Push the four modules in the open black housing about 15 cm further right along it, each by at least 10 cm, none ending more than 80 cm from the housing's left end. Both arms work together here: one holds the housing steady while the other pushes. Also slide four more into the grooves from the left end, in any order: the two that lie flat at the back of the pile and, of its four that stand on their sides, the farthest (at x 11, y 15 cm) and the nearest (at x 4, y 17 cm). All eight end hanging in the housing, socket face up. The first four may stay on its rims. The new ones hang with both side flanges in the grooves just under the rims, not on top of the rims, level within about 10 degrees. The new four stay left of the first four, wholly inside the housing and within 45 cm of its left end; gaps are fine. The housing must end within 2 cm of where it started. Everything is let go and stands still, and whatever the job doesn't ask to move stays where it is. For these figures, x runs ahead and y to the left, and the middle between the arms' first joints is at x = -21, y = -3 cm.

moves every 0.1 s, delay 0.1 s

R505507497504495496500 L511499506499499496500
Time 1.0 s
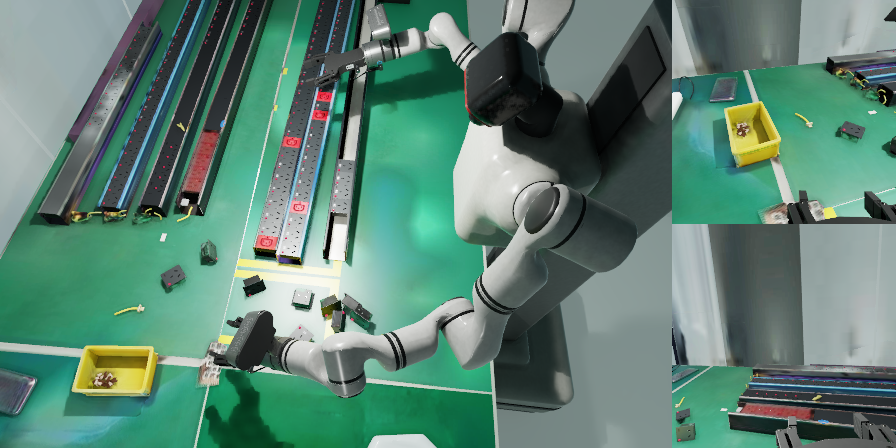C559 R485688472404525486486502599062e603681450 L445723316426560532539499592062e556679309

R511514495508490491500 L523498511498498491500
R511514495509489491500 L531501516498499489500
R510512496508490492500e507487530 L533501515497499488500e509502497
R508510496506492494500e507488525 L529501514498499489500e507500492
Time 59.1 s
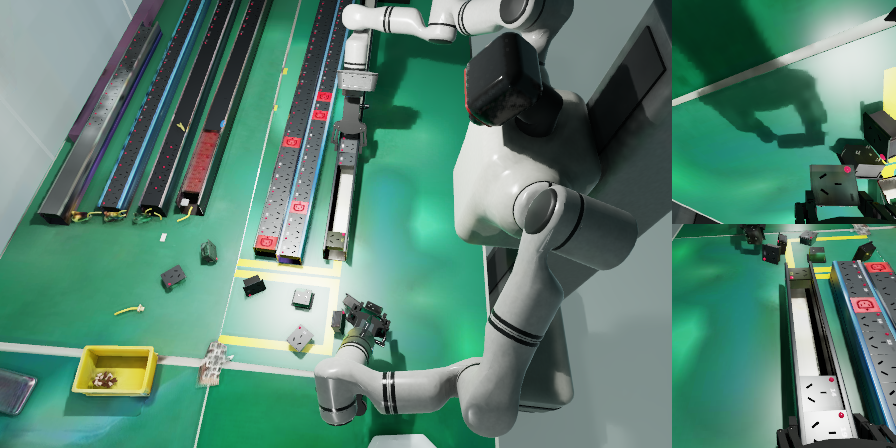C559 R512738451493582443401500512061e565659479 L523733336522573564411487545048e555663281

L478478525503508515490
L476488526503508514490
L482492522502506510490
L493495512504518518490
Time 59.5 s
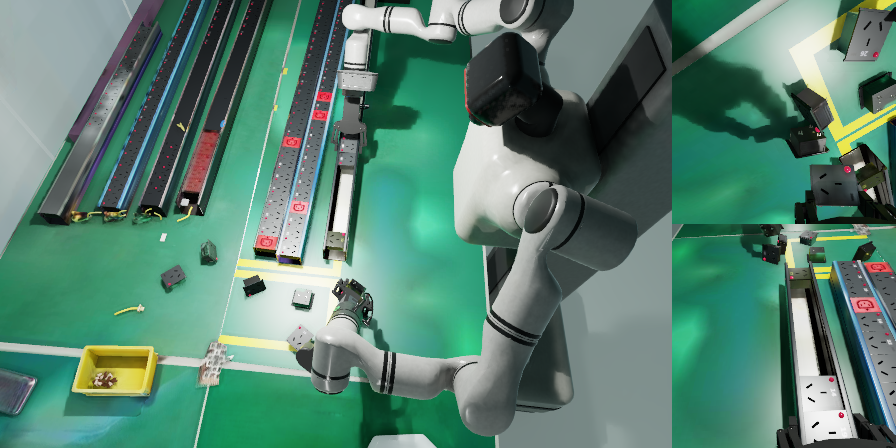C559 R512738451493582443401500512061e565659479 L514726345513575565421468553048e554663281

L499498503506532528490
L501498501506535530490
L501498501506535530490
L500498501506535530490
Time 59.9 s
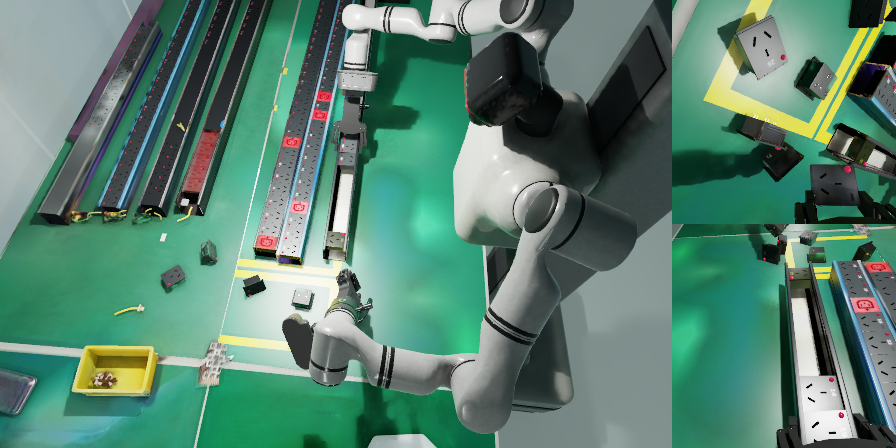C559 R512738451493582443401500512061e565659479 L513726347512575565472440575048e553663282

L500498501506534530490
L500498501506535530490
L501499500506535530490
L500498500506535530490
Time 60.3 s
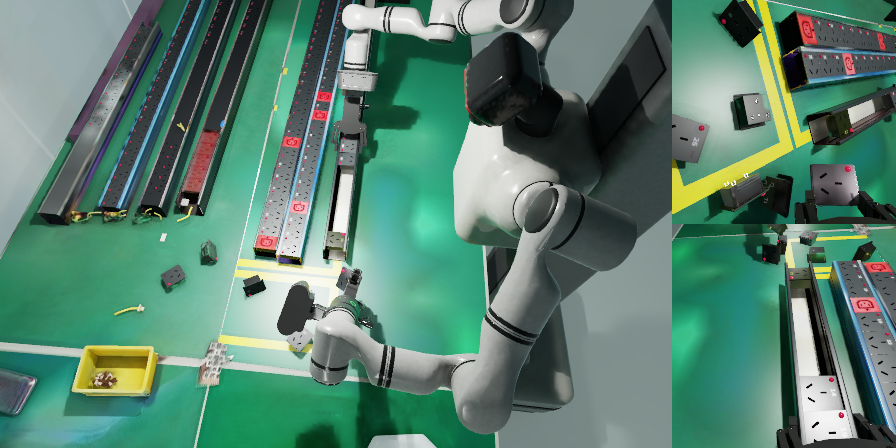C559 R512738451493582443401500512061e565659479 L513726347513575565543437564048e553663282

L500498500506535530490
L501498501506534530490
L501498501506534530490
L492507510503522522490
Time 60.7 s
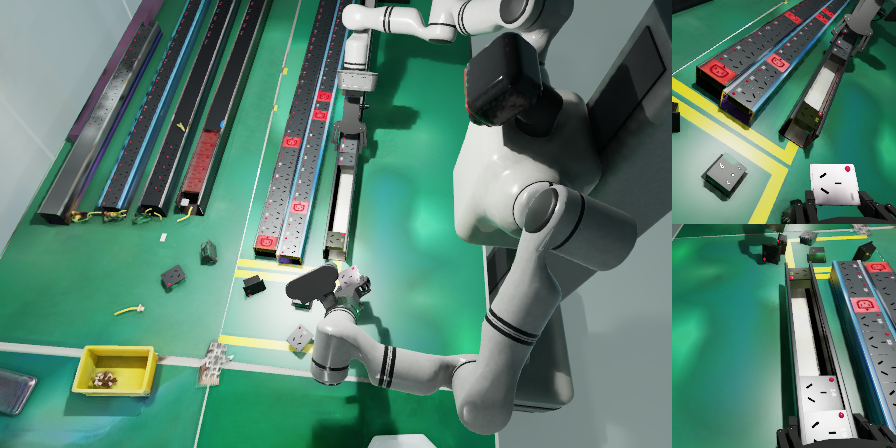C559 R512738451493582443401500512061e565659479 L513726347512575565592466521048e553663282

L484515519501510514490
L486513520502506510490
L487514518502505509490
L487517517501506510490
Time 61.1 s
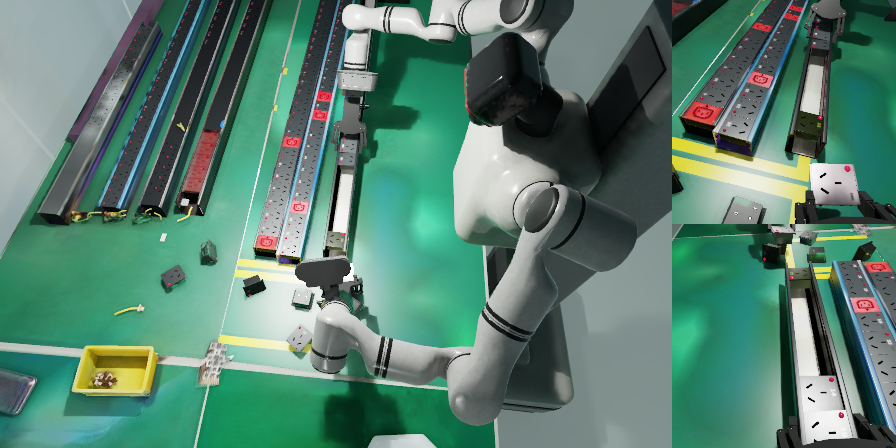C559 R512738451493582443401500512061e565659479 L507732352507576565599487505048e553666285

L490516517501505509490
L494509511501503505490
L496506510501502503490
L495506511500503504490
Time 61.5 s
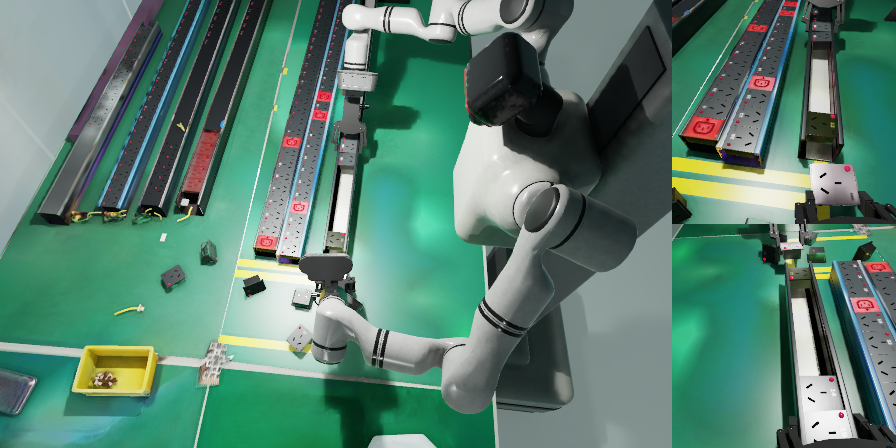C559 R512738451493582443401500512061e565659479 L503738357502576565600498499048e552668289

L496506511500503504490
L496504509501502503490
L499502506
L500500506
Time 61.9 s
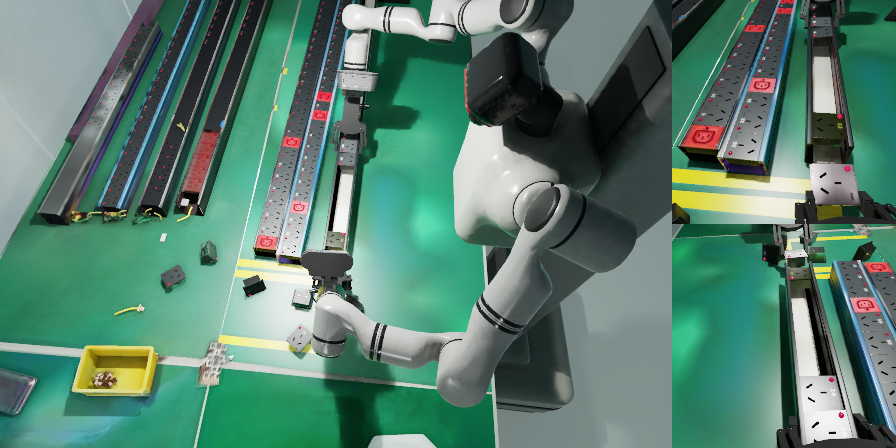C559 R512738451493582443401500512061e565659479 L502741360501576565600503496048e552670292

L501499508
L501499509
L501499510
L500499508
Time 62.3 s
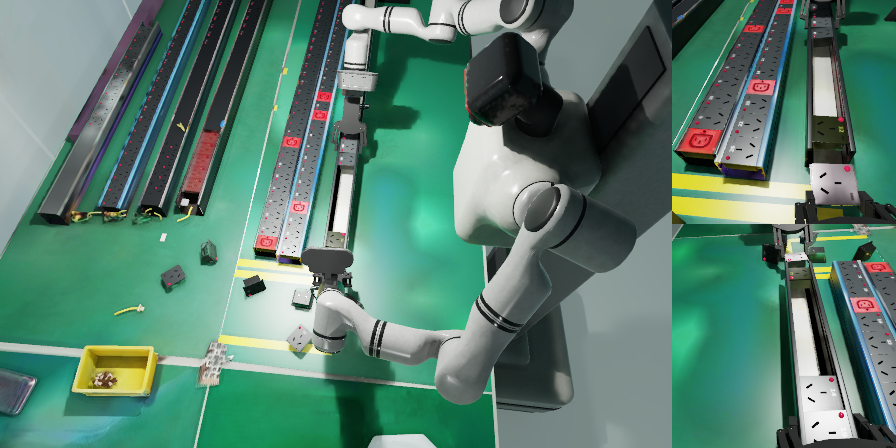C559 R512738451493582443401500512061e565659479 L502742362501576565600503496048e551670293

L500498506
L500498503
L501498502
L501498502
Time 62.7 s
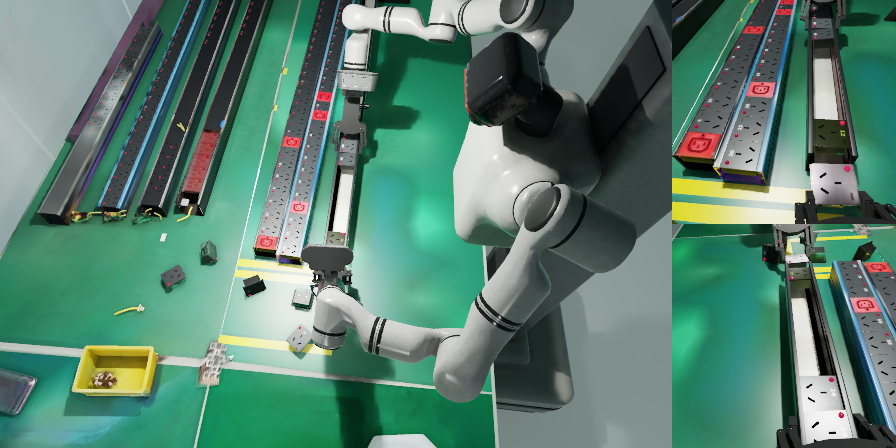C559 R512738451493582443401500512061e565659479 L502742364501576565600503495048e551670293

L501498502
L500498502
L500498501
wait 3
L500499500499499500490
L501498500497499499490
L501500500
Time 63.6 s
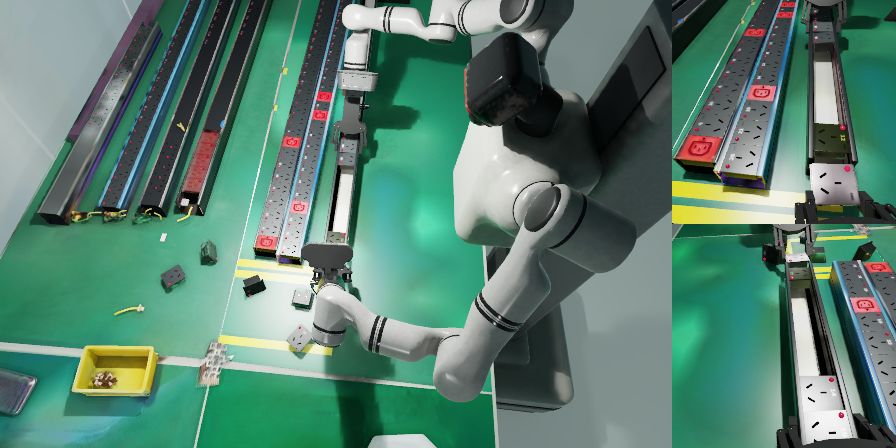C559 R512738451493582443401500512061e565659479 L502741364501577564600502496048e551670293

L500499502
L501500503
L501500505
L500501504
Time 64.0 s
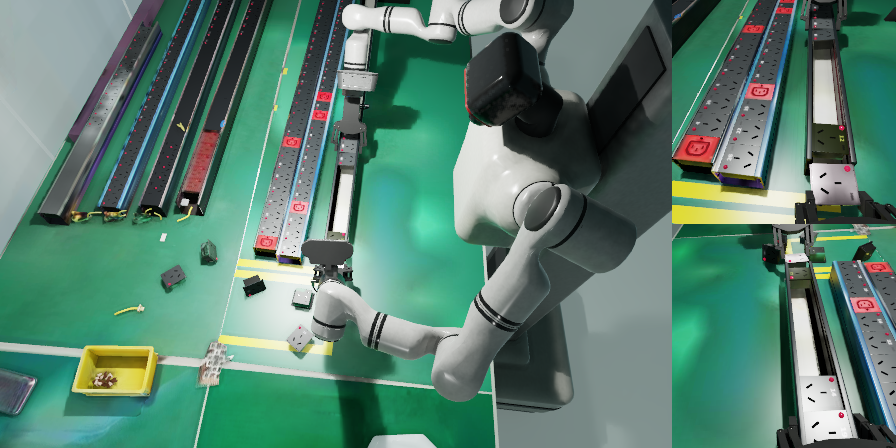C559 R512738451493582443401500512061e565659479 L502741365501578563600502496048e551670293

L500501503
L501502503
L501502504
L501502504
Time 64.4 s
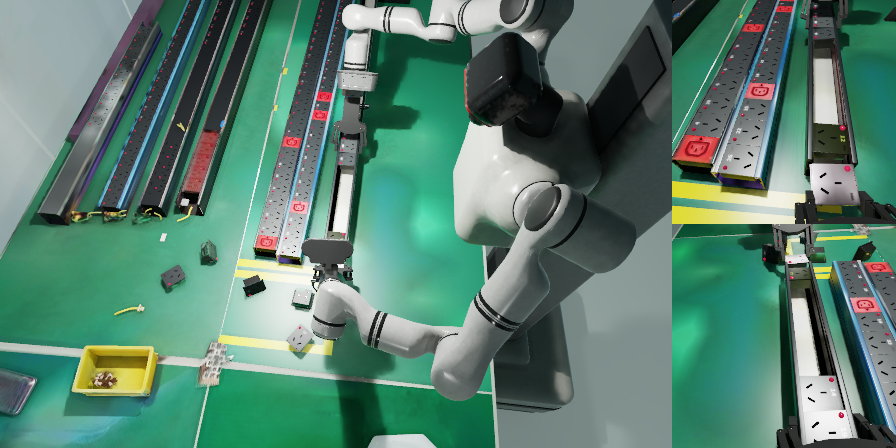C559 R512738451493582443401500512061e565659479 L502741365501578563600502496048e551670294

L502501504
L502499504
L503498505499501500490
L502498505
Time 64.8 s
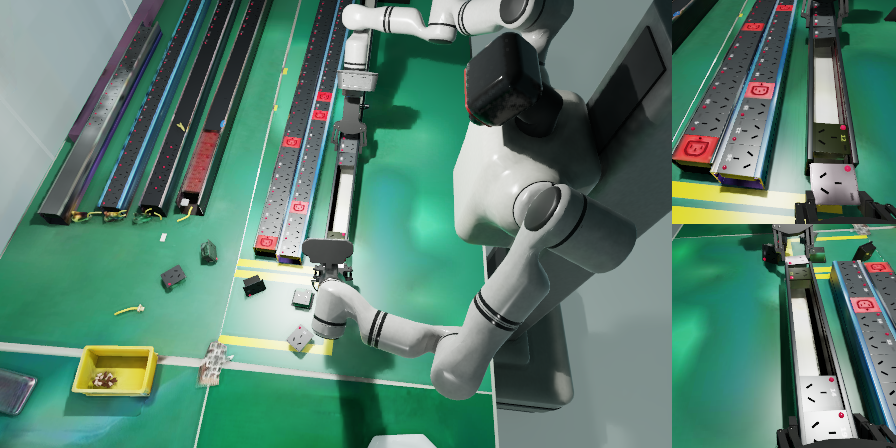C559 R512738451493582443401500512061e565659479 L502741365501578562600502496048e550670294

L501498503500502499490
L501498503500501498490
L501498503500501497490
L501498503499501497490
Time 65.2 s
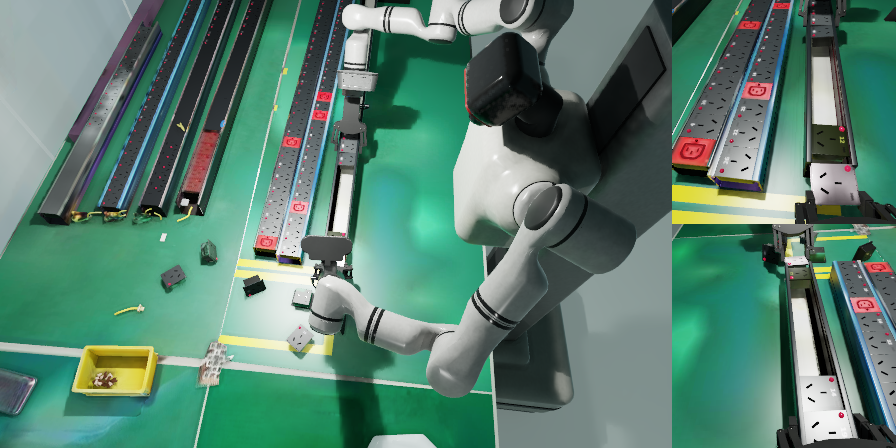C559 R512738451493582443401500512061e565659479 L502741366503579561600500494048e549670295

L501498503
L500498503498502500490
L500497504498504502490
L499497505498504502490
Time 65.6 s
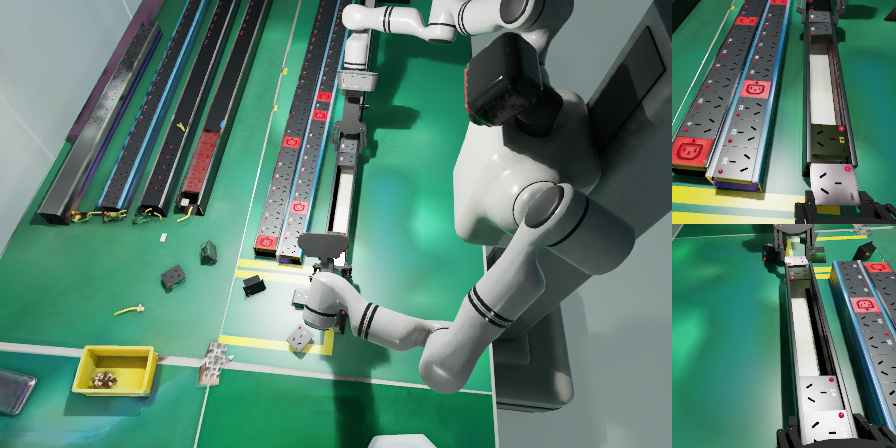C559 R512738451493582443401500512061e565659479 L502741366505580559600499492049e546669296

L499497505498503501490
L499498504
L500498503
L500498502
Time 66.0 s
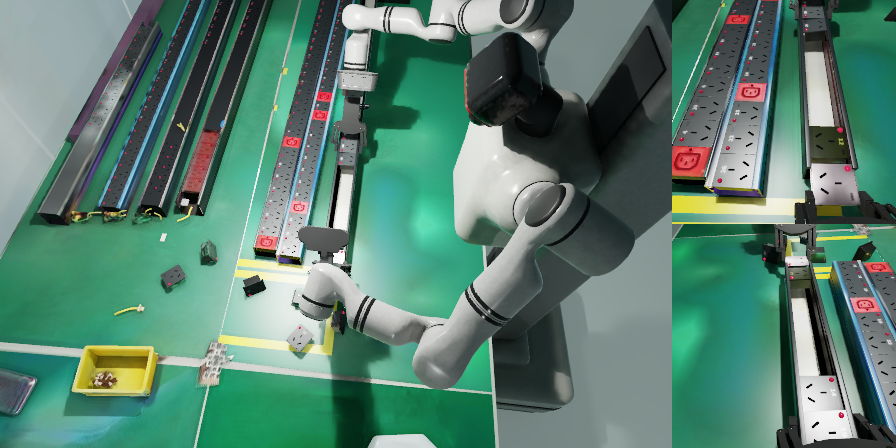C559 R512738451493582443401500512061e565659479 L502741367506582557599500489049e544668297

L500498502
L500498502
L500498502
L500499502
L500499502
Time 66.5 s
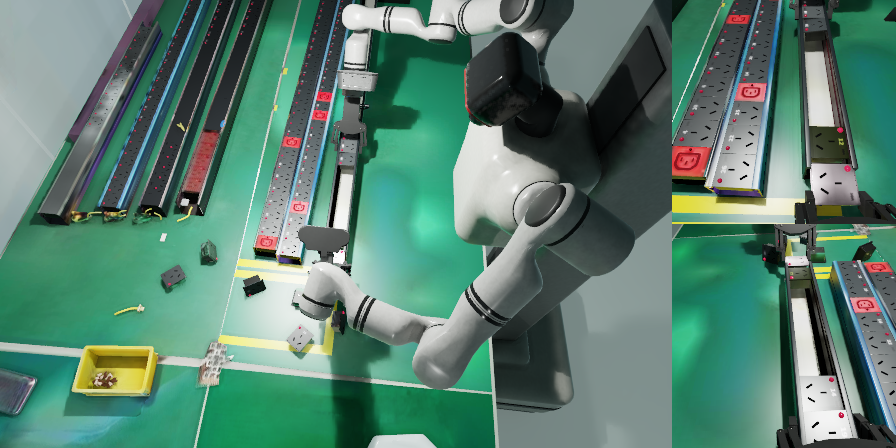C559 R512738451493582443401500512061e565659479 L502741367506582557599500489049e544668297

L500499502
L500499502
L500499502
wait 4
L500498505500500500508
L500498507499500500500
L500498507
L500500506
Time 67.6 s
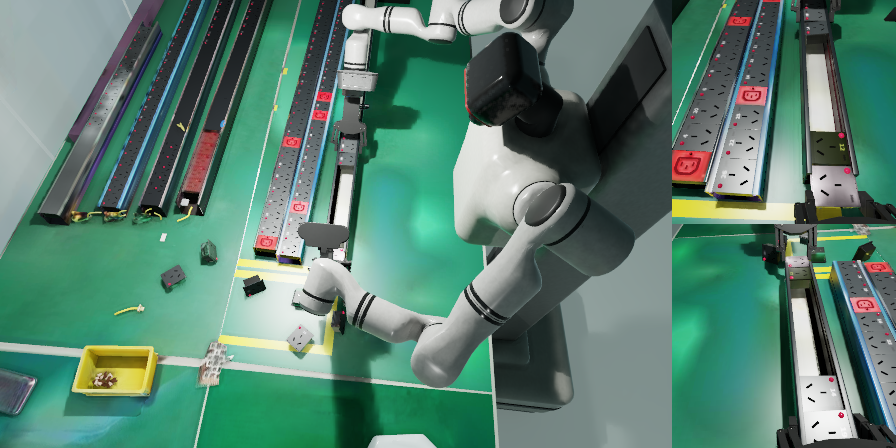C559 R512738451493582443401500512061e565659479 L502740368506583556599500489049e544668297

L501500508
L501500508499501500508
L501501506
L500502500
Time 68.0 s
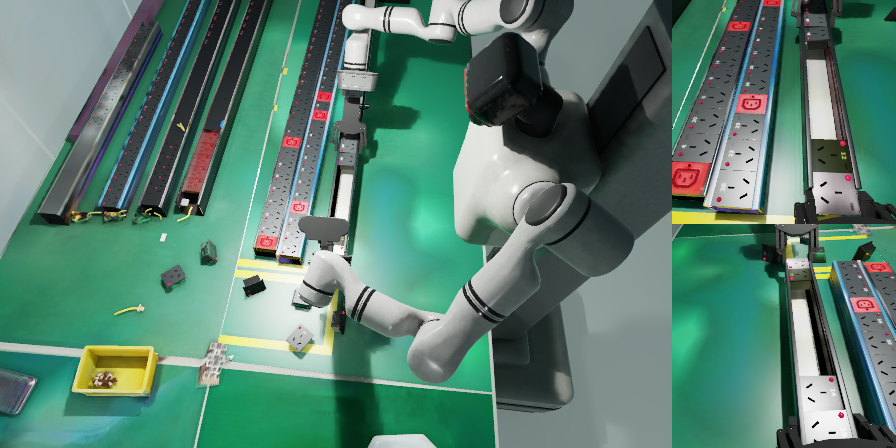C559 R512738451493582443401500512061e565659479 L502739373507582557599500489049e543668299

L499505493
L499505493
L499505493
L499505493
L500505493
L500504494
L500504494
L500503495
L500503495
L500503495
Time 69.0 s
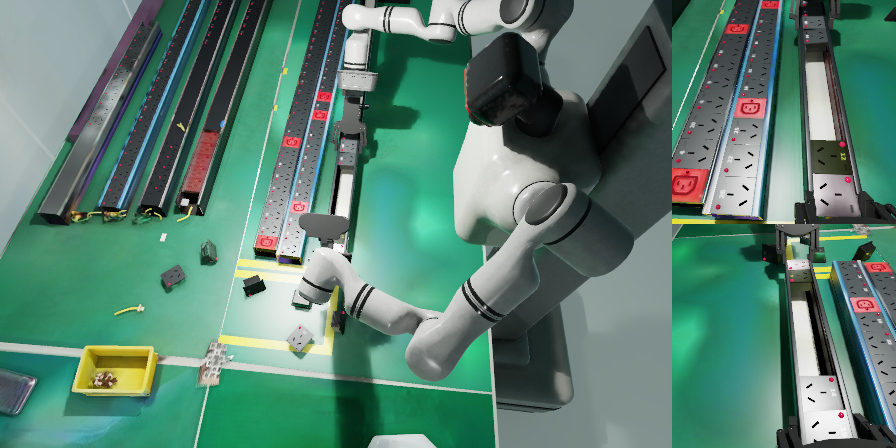C559 R512738451493582443401500512061e565659479 L502739373507582556599500488049e543668299

L500503496
L500503496
L500502496
L500502496
L500502496
L500502496
L500502497
L500502497
L500502497
L500501497
L500501497
L500501497
L500501498
L500501498
L500501498
L500501498
L500501498
L500501498
L500501498500500500514
L500501498500500500511
L501500500500500500506
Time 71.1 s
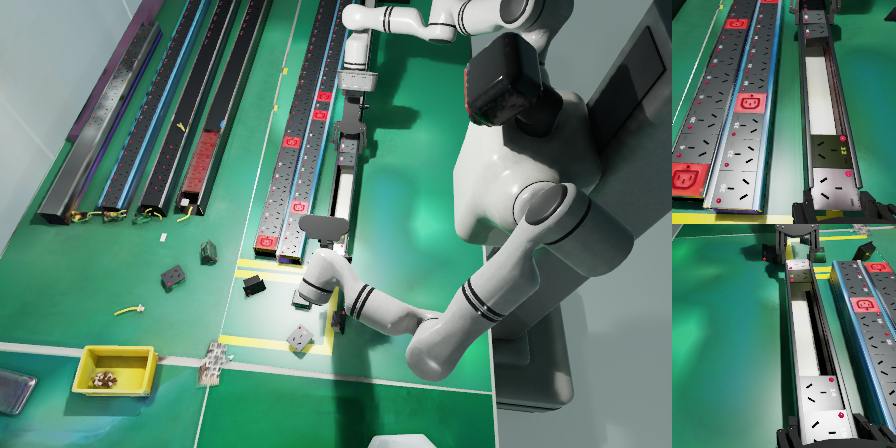C559 R512738451493582443401500512061e565659479 L502740371507583555599500488056e543668299

L500496507
L500497505
L500497504
L499500497
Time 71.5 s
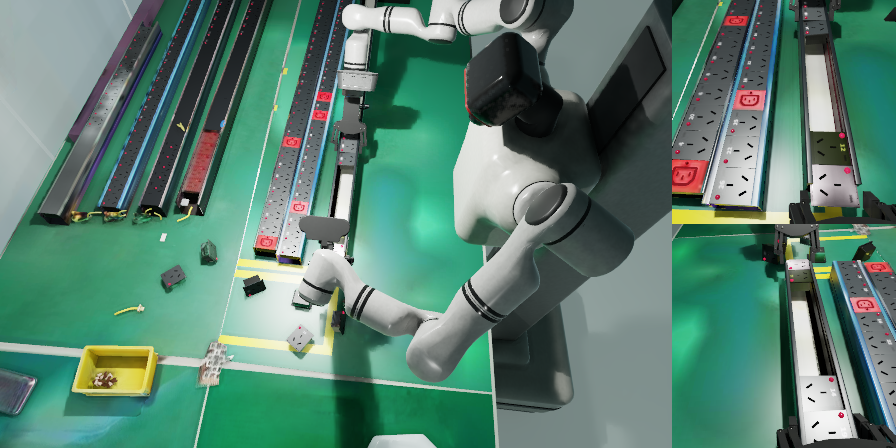C559 R512738451493582443401500512061e565659479 L502740371507583555599500488059e543668299

L498504491
L498506485500499501500
L498505485
L498503490
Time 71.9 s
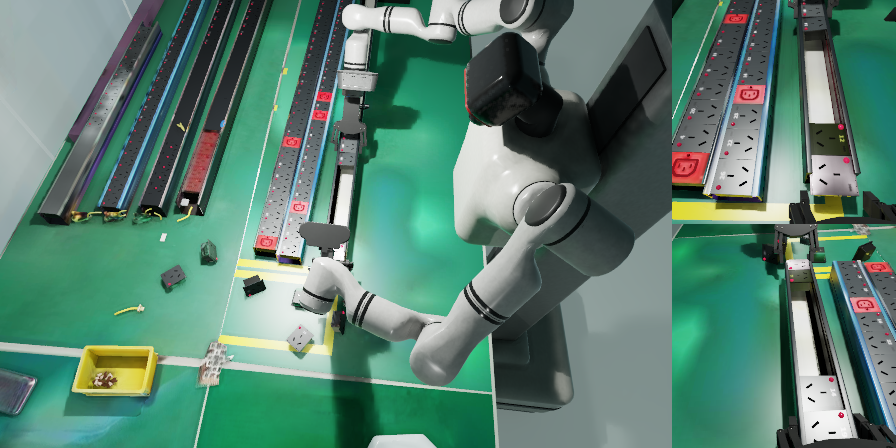C559 R512738451493582443401500512061e565659479 L502742368506583556599501488059e544668297

L498501494
L499500498500500500460
L500500498500500500460
L500500499500500500465
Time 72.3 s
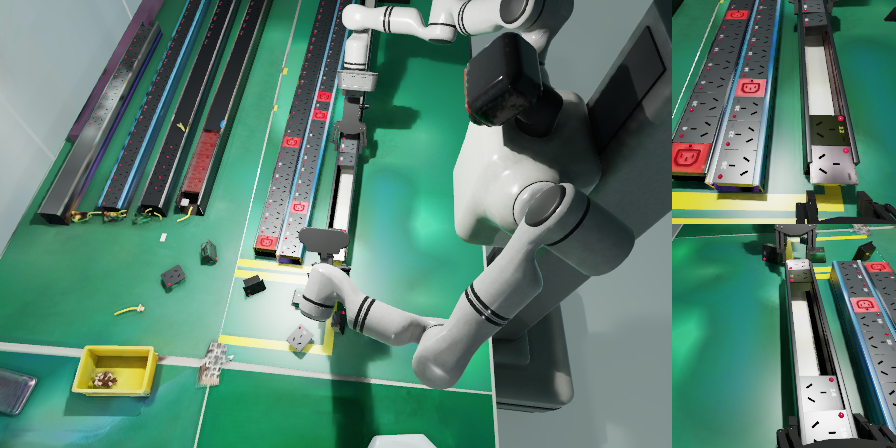C559 R512738451493582443401500512061e565659479 L502742366506583556599501488037e544668296

L499500499500500500484
L499500499500500500494
hold
hold
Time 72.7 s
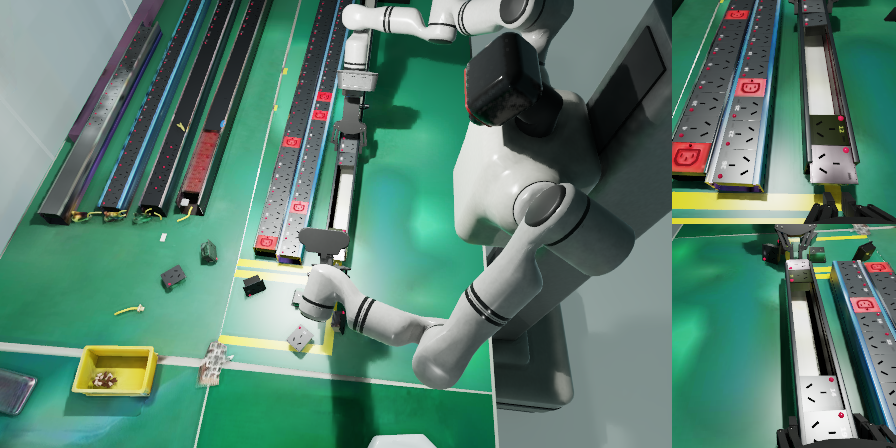C559 R512738451493582443401500512061e565659479 L502742366506583556599501488012e544668297

hold
L501499507
L502499513
L503500516
L502500514
L503499516
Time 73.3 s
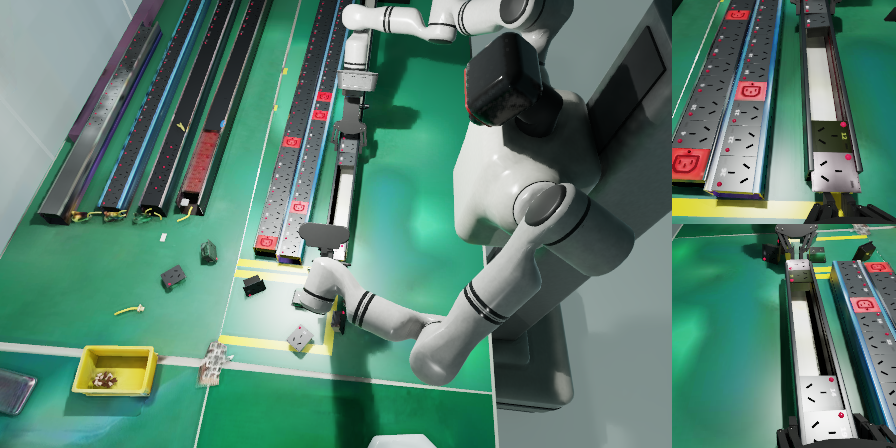C559 R512738451493582443401500512061e565659479 L502742369506583555599501488012e544668298

L501500508
L501500507
L501500508
L502500509
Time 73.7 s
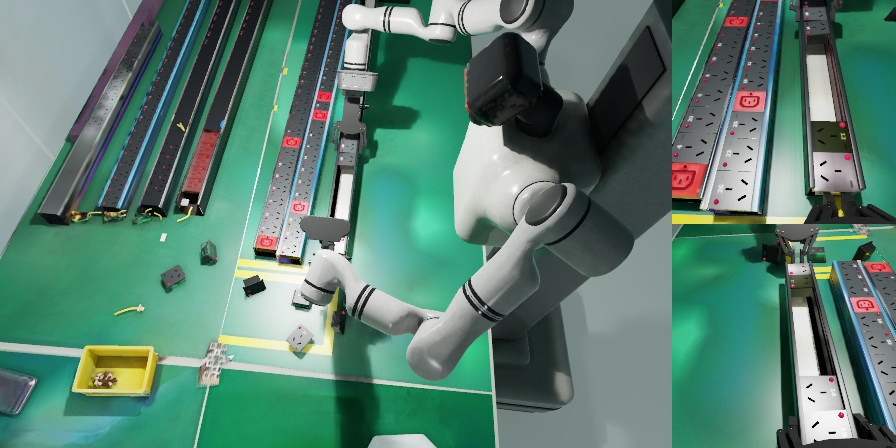C559 R512738451493582443401500512061e565659479 L502742373506583556599501488012e543669300

L502500509
L501500507
L501500505
L501501502
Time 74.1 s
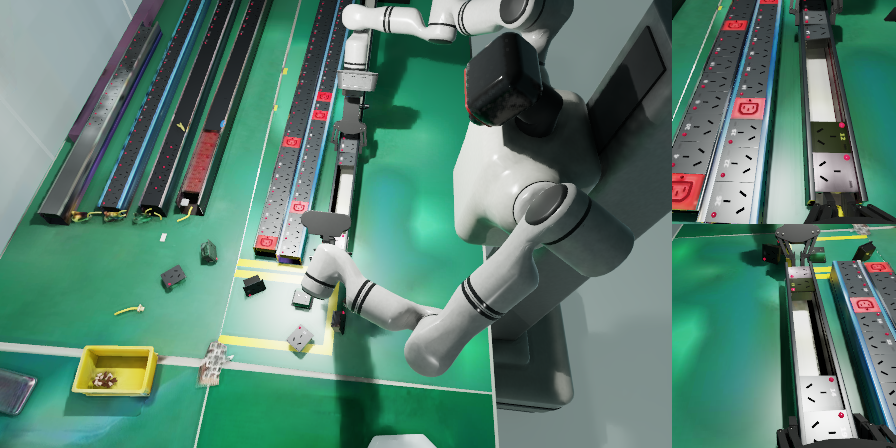C559 R512738451493582443401500512061e565659479 L503742375506583556599501488012e543669301

hold
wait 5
L499494492499498500500
L498488483499496500500
L495483474496490499540
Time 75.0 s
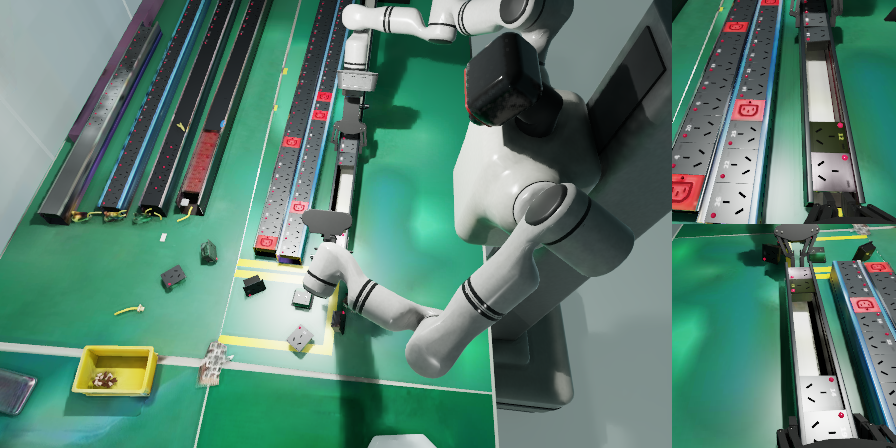C559 R512738451493582443401500512061e565659479 L503740374505583556599501490012e544669300

L494479471494484497540
L490488466494484498538
L489500461495484499518
L493503473496489499507
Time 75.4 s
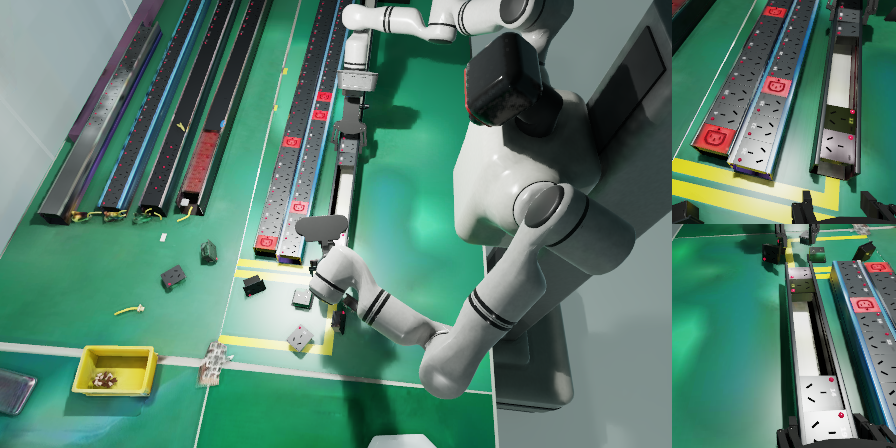C559 R512738451493582443401500512061e565659479 L500734363496586550599498511057e547667292

L493502475497489499500
L491501469497485499500
L493503474497489500500
L493503475497489500500
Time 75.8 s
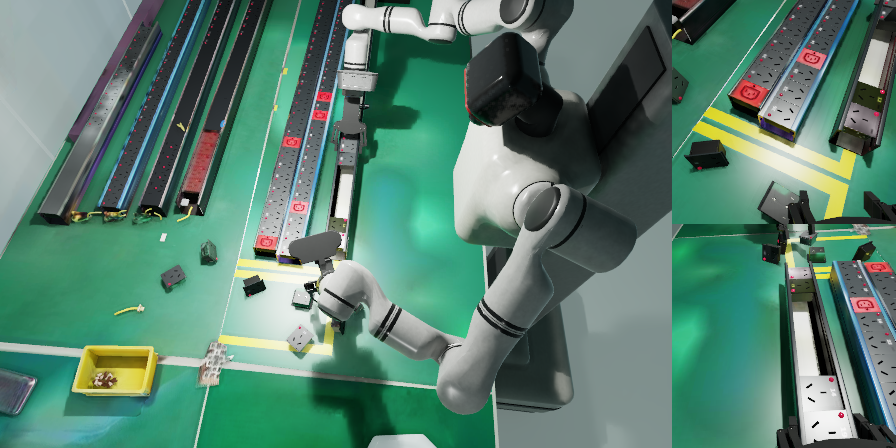C559 R512738451493582443401500512061e565659479 L497735352489589545596497529061e551667288

L491504469497485500500
L493504474497490500500
L493504475498489500500
L490505468498484500500
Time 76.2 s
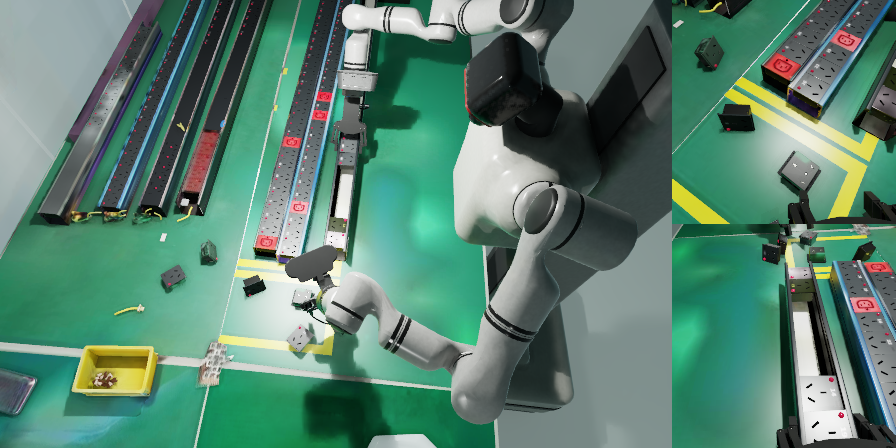C559 R512738451493582443401500512061e565659479 L494736343482590540589498545061e555667285

L494505474498489500500
L495504478499490500500
L492505476499488501500
L493506475498489501500
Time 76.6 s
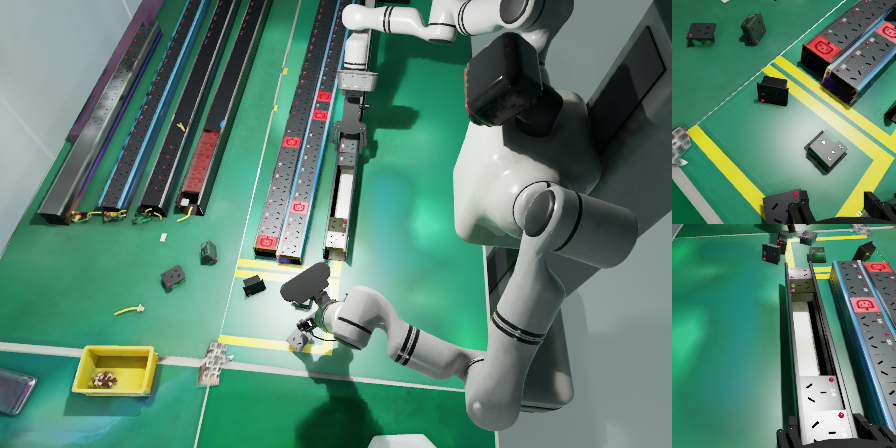C559 R512738451493582443401500512061e565659479 L491738333475591535580499560061e560667283

L497503486499493500500
L497502489500495500500
L496502488500494501500
L497503487500494500500
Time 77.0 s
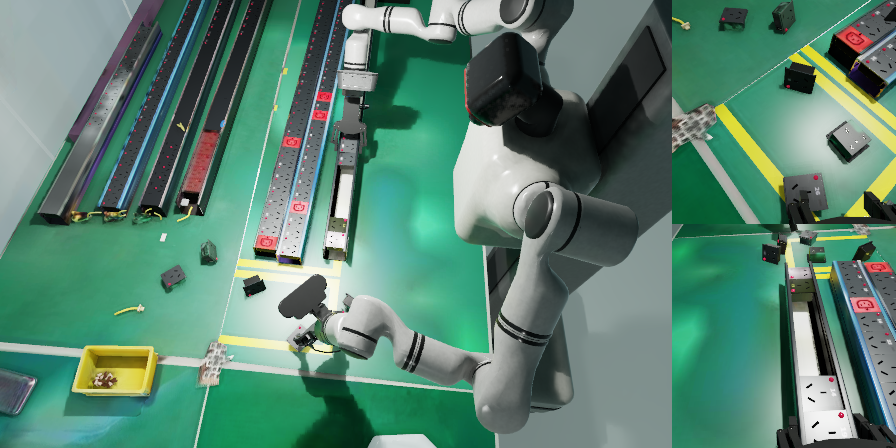C559 R512738451493582443401500512061e565659479 L490740327471591531573500568061e562668282

L497502490500495500500
L497502491500496500500
L498502491500496501500
L498502491500496501500
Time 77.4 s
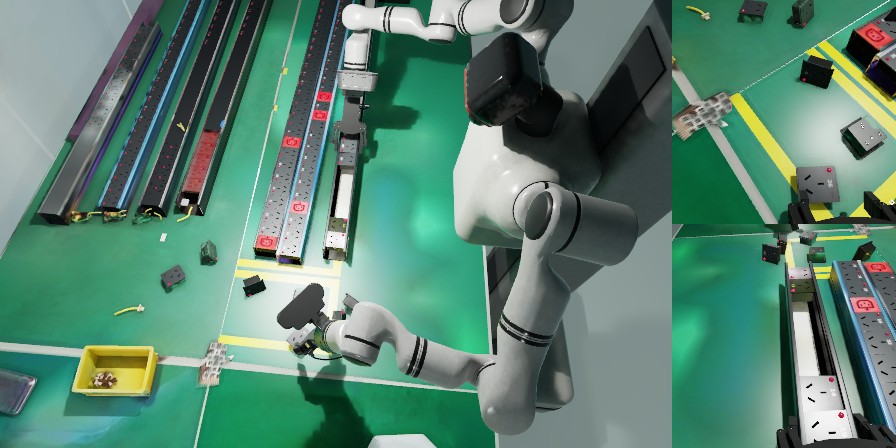C559 R512738451493582443401500512061e565659479 L488741323469591529569500573061e564668282

L498501492500496500500
L498501494500497500500
L499501496
L500500498
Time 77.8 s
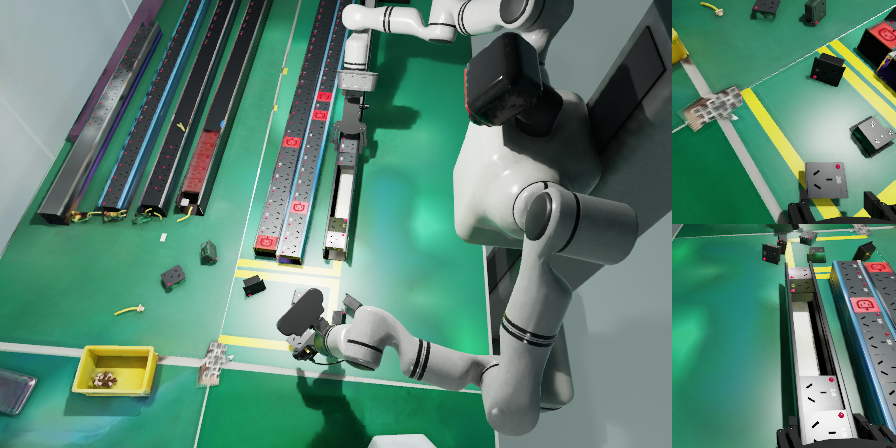C559 R512738451493582443401500512061e565659479 L488741321467590528566500575061e565668282

L499500498
hold
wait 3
L499506501
L497511501
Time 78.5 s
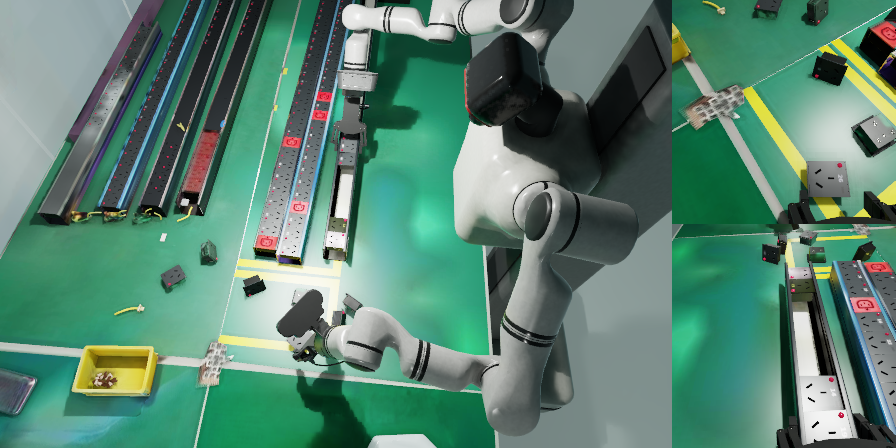C559 R512738451493582443401500512061e565659479 L488742320467590527565501576061e565668282

L499509503
L498507503
L498507503
L498507503
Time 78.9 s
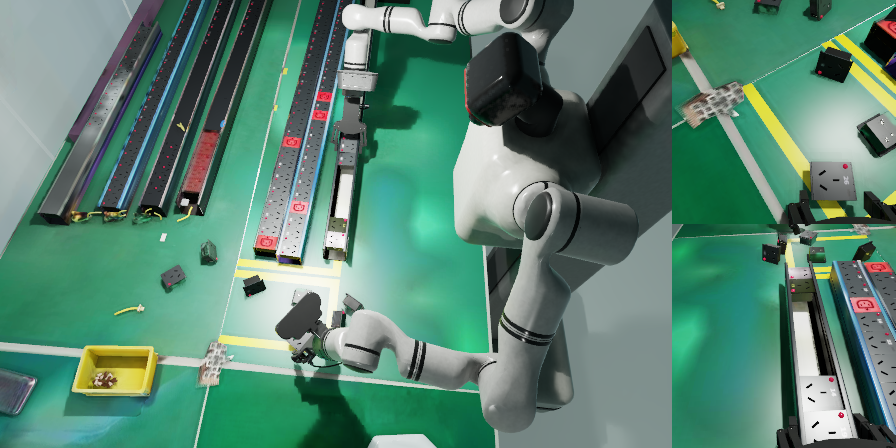C559 R512738451493582443401500512061e565659479 L487745320467590527565501576061e565669283

L498506504
L498507503
L498507503
L499504503
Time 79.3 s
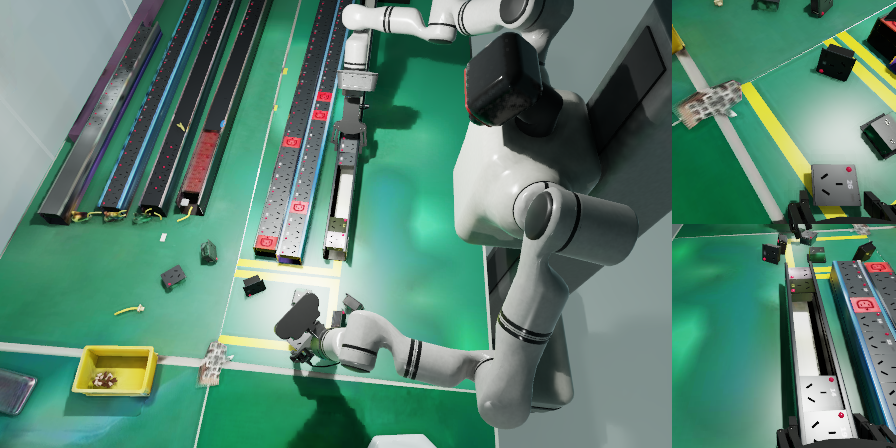C559 R512738451493582443401500512061e565659479 L486748321467590527565501576061e564670285

L500501503499500500460
L500501501499500500460
L500501501500500500460
L501501501500500500460
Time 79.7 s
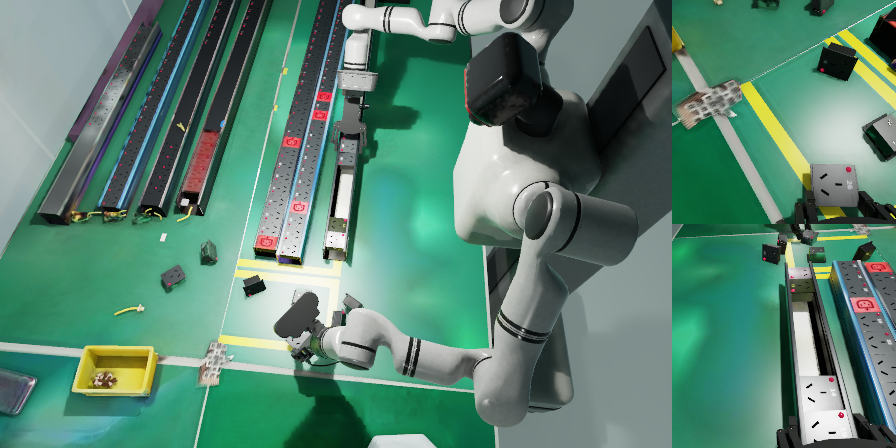C559 R512738451493582443401500512061e565659479 L485748321467591527565501576048e564670285

L501501501500500500460
hold
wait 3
L502491504500501500490
L503482507500503499490
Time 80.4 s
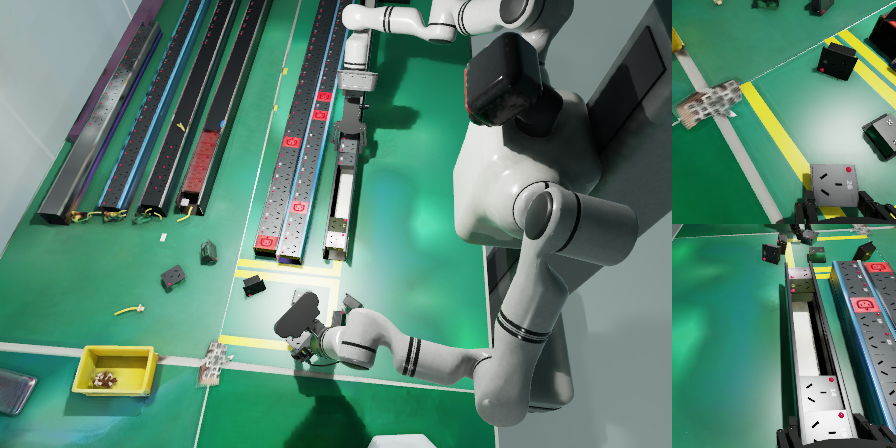C559 R512738451493582443401500512061e565659479 L486748322467591527565501576048e563670285

L505482513500510499490
L507484520500516500490
L510486524500518500490
L509487523501518500490
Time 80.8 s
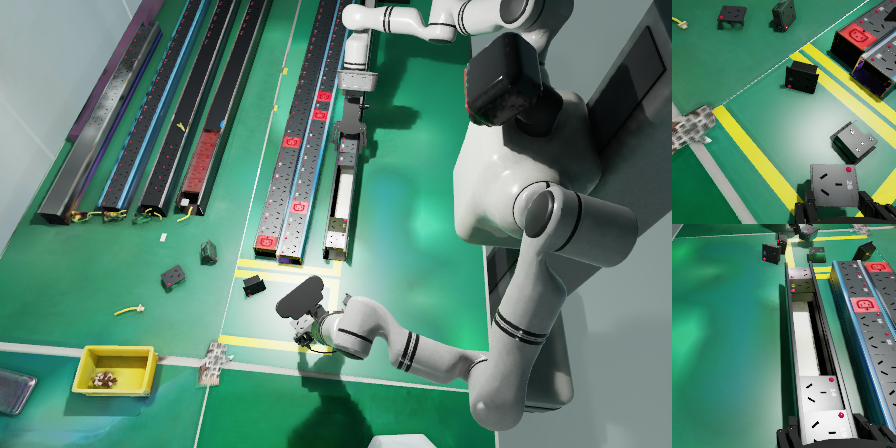C559 R512738451493582443401500512061e565659479 L489741329473591532577500564048e560668283

L509489524501518500490
L510491524501518500490
L511494526502518501490
L510497525502517501490
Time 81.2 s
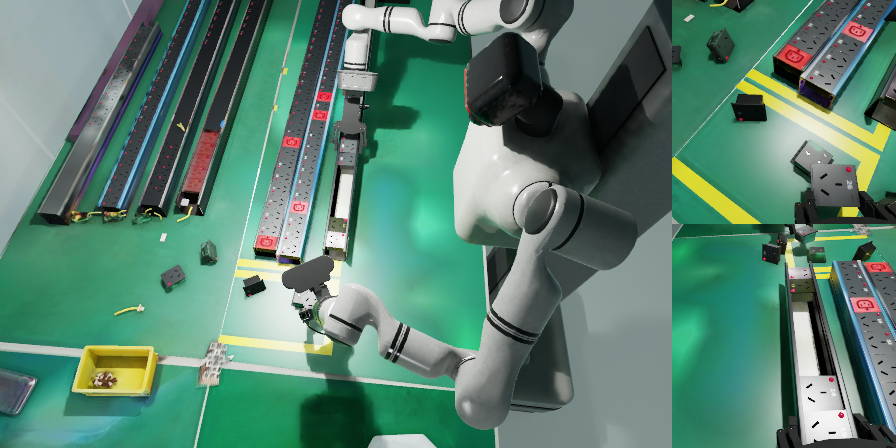C559 R512738451493582443401500512061e565659479 L493737340482590540592500540048e555665284

L511501526503517501490
L511503528504518501490
L510505527504517501490
L508505524504514502490
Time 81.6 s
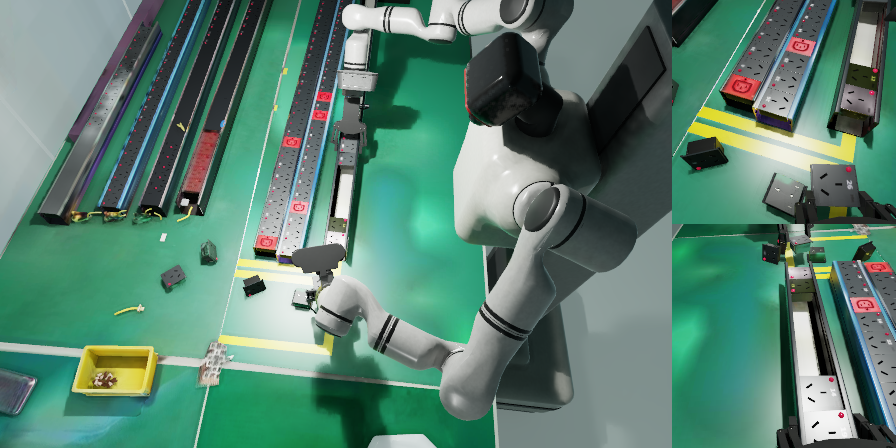C559 R512738451493582443401500512061e565659479 L498739350492588547599501515048e551665286

L506503518503510501490
L505502514502507501490
L504502513502506501490
L504503512501505500490
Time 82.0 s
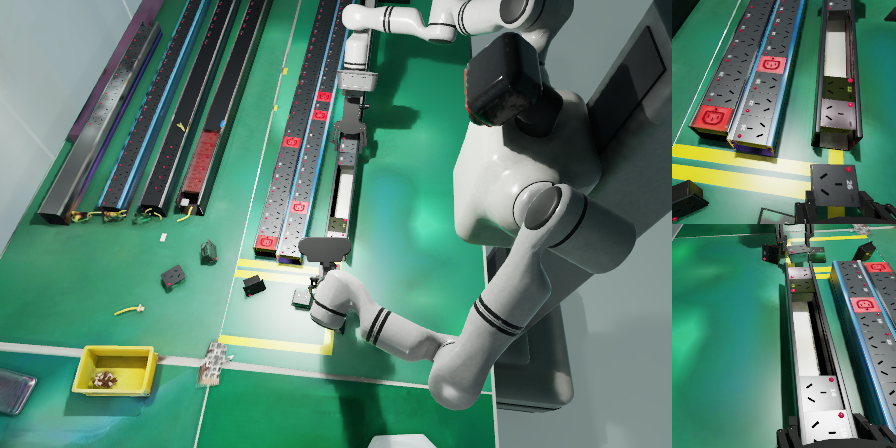C559 R512738451493582443401500512061e565659479 L500740357498586551600503500048e549666289

L503501510501504501490
L502500508
L501501507
L501501507
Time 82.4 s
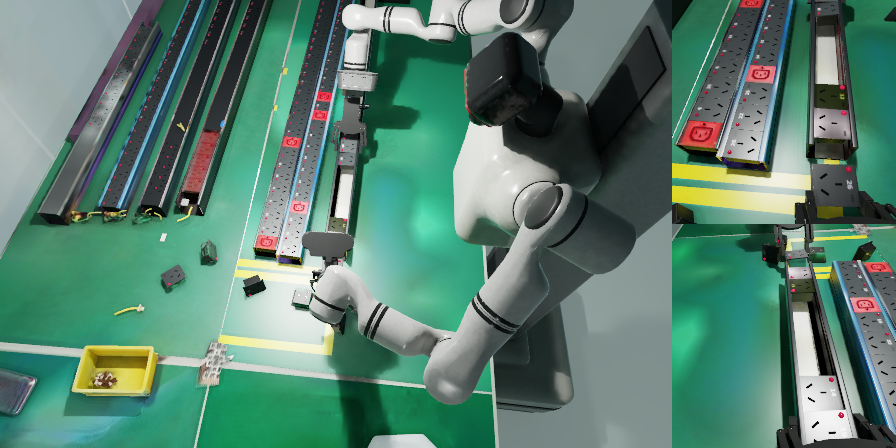C559 R512738451493582443401500512061e565659479 L501741361499585552600503496048e548667291

L501501508
L501500506
L500500503
hold
